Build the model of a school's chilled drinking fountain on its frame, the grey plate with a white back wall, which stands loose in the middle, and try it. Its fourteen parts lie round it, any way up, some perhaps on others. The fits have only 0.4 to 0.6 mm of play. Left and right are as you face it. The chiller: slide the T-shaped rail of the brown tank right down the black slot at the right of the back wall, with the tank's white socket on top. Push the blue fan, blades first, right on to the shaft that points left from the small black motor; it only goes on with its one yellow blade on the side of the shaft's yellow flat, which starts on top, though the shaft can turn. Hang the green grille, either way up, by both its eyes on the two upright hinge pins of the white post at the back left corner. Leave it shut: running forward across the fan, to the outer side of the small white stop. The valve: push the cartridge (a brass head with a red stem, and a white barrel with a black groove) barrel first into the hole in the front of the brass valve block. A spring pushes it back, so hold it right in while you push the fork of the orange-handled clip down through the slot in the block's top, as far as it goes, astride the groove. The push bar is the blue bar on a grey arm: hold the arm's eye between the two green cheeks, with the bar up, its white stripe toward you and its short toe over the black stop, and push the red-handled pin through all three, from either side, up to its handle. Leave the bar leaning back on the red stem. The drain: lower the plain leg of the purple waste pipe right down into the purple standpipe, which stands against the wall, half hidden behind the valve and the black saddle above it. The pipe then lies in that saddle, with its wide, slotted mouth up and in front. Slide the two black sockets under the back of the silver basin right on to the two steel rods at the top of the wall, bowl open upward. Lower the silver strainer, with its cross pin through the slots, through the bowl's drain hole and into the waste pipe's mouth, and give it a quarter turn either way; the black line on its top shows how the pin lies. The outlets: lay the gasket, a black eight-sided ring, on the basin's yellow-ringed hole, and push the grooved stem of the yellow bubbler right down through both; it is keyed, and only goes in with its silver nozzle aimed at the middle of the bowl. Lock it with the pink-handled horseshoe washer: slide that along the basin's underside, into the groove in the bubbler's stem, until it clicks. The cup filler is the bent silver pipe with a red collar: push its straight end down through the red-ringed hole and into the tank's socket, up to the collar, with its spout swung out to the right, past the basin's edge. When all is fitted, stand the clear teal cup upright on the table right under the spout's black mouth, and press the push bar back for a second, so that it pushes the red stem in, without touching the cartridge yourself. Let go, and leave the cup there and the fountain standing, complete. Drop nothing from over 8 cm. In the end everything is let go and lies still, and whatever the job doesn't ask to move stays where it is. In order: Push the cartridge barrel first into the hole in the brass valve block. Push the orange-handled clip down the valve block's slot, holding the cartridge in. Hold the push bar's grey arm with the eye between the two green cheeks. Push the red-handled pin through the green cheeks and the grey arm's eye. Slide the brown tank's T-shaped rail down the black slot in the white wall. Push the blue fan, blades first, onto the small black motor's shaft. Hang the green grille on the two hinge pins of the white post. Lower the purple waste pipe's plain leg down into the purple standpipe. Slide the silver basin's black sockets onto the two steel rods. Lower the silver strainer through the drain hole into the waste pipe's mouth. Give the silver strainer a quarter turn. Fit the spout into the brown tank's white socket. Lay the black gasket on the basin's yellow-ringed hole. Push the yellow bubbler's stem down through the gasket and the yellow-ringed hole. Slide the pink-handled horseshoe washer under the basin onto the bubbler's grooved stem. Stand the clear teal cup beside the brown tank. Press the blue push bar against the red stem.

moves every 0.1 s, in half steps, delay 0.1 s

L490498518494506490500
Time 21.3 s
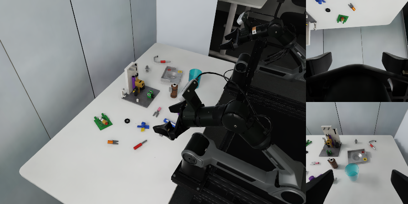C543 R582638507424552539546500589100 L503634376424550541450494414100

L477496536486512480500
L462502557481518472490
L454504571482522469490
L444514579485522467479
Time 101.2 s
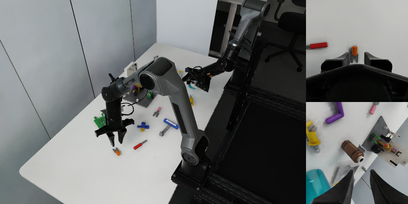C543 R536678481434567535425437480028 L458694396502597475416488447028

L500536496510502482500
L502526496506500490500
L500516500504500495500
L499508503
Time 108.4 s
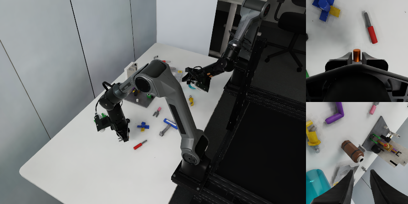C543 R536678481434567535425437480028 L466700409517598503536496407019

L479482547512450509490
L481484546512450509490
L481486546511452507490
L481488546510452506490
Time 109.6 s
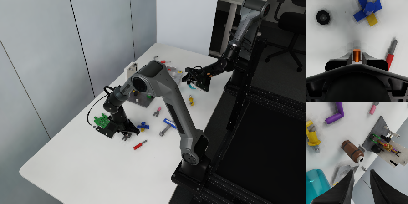C543 R536678481434567535425437480028 L467706417516598513582494444019

L477502525507498512490
L476502523507498512490
L476502523506498510490
L476500523508498509490
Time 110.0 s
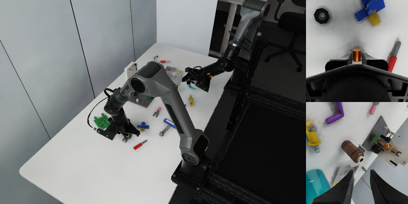C543 R536678481434567535425437480028 L467709417515598513583494445019

L476498523508500509490
L476498523508500509490
L475498521506498510516
L475498521506498510516
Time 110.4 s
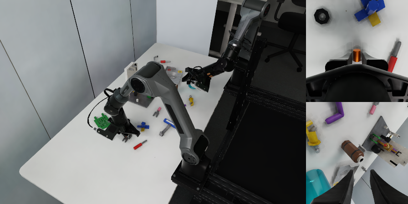C543 R536678481434567535425437480028 L467709417515598514583495444020

L476498523506498510512
L475492524507498512500
L475492521506498510500
L477492520506500510500
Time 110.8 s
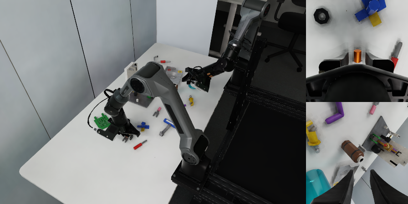C543 R536678481434567535425437480028 L467710418515598514583495445033

L481494516505500509500
L489494509
L496494505
L498494501
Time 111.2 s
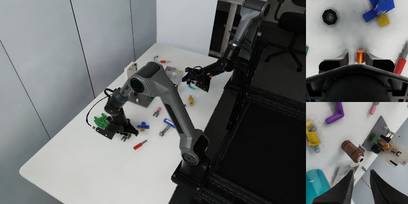C543 R536678481434567535425437480028 L464710420511598516584500445033

L498494501
L500496500
L500496500
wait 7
R497502499493512500500 L501484497
R494502501485526502500 L499466494
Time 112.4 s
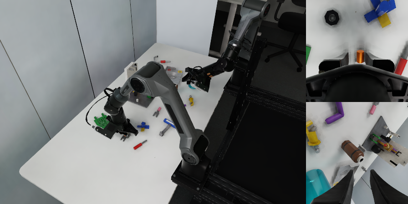C543 R536678481434567535425437481028 L464709420510598517583501445033

R491504496471542503500 L499450491
R488508495465556504500 L501442486498504501500
R488512491461564504500 L508428470499518510500
R490514487458566504500 L515418454501530518500
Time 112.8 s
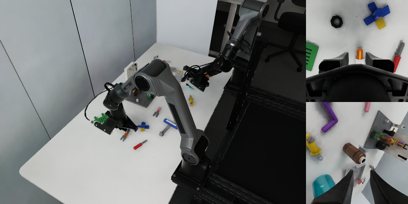C543 R536679480442571539424435506028 L464700420509598518582503444033

R492516482457566502500 L526418438500546528500
R491516477457568502500 L533424430499554533500
R490518471457568502500 L533436430497562539500
R488520468457568502500 L530444432495564542500
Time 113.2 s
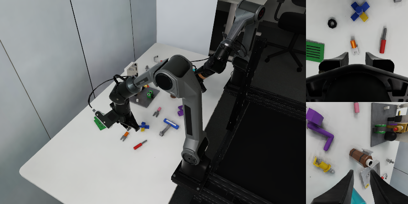C543 R534682477455580540435440547028 L468685412498598520565516426033

R485522462457566502500 L525452436491564544500
R485522458457566502500 L523456440490564546500
R482520453457566502500 L521462444488564547500
R479520448456566500500 L520468447486564548500
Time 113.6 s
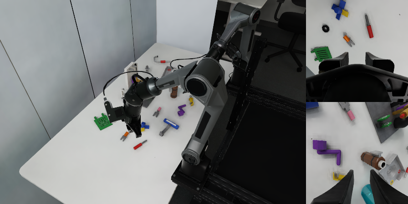C543 R533685471469588535459454579028 L473676402482596522530526408033

R474520443456566500500 L520474451482562548500
R469518439456566500500 L518478452480562549500
R465518437454568501500 L516482456479558547500
R462516434454568501500 L516484460476556546500
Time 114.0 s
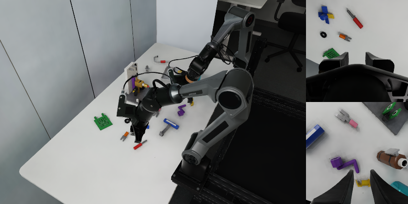C543 R530688463480595524492474596028 L477671394466591524490522403033

R456514433453566499500 L515490466478548541500
R452512431455566498500 L512494470479540535500
R445510430455566498500 L507498477483530526500
R444508431455566498500 L506500483486522520500
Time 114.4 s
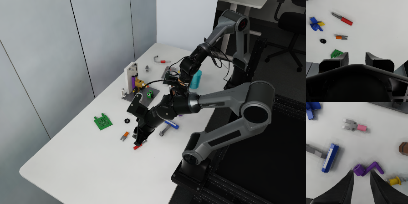C543 R525691453488599508528496596028 L480669389454585526461507408033

R437506432455566498500 L500500488491512512500
R434504434454566497500 L498500492495506507500
R430502436456566496500 L495500496497502506500
R427500438455566494500 L496502498
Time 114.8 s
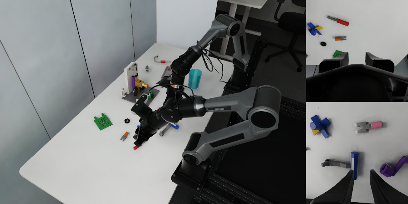C543 R517692443490599489560514579028 L481669388451583526455501411033

R422498441455566494500 L496502498
R417498445455566494500 L496502498
R412496449454566492500
R410496453456566491500
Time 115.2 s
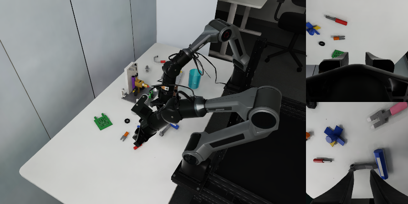C543 R506693433488595471584525547028 L481669387449582525455500411033

R409494458454566490500
R407494464454564490500
R407494471454562490500
R407494476457560490500
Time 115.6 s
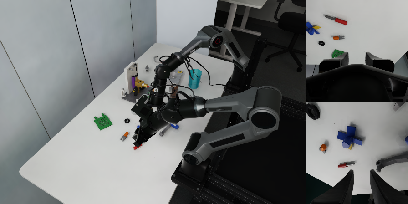C543 R495694427483588457596525514028 L481669387449582525455499411033

R409494484460558491500
R411494487460554491500
R413498493462552490500
R413500498461552488500
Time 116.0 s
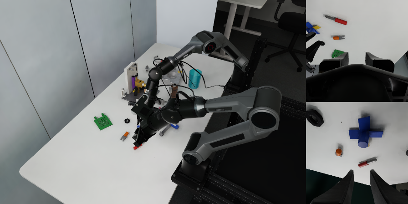C543 R481694422473578444596516476028 L481669387449582525455499411033

R422504502464546491500
R429506502468542493500
R444510503476530495500
R454512501485524497500
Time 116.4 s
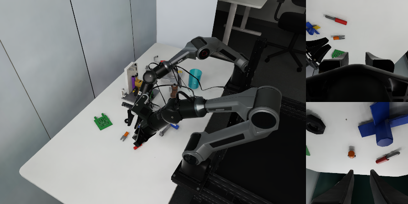C543 R471697421464570438588503453028 L481669387449582525455499411033

R467506503491516501500
R475498505494510501500
R481492504497506502500
R484490505498506504500
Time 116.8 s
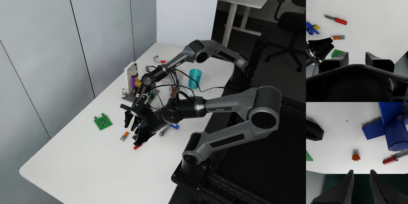C543 R468699421461568438585500447028 L481669387449582525455499411033

R485492506498506504500
R487494505
R490496506
R491498505
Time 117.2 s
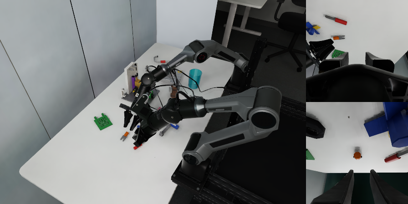C543 R467698421460567438584500446028 L481669387449582525455499411033

R495498503
hold
hold
hold
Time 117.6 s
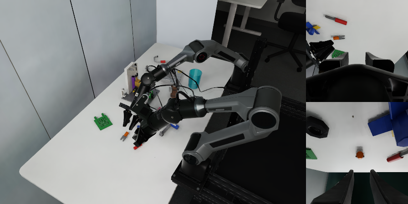C543 R466698422459567438583500445028 L481669387449582525455499411033

hold
R497516495502498499500
R492528491
R494534490502496499500
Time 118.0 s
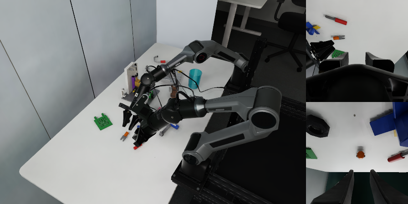C543 R466698421458567438583501445028 L481669387449582525455499411033

R499528491
R501524490
R501518490
R501518490
